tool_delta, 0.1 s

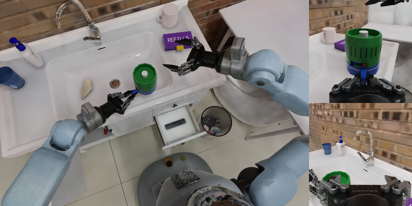R 51 532 353, -85 34 40, 42 0 91, 103. L -80 677 261, 65 41 64, 70 0 -71, 14. Camera 1339, 0 95 30, 100 0 0

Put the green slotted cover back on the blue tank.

R500500500500500500501 L505511466494503502486
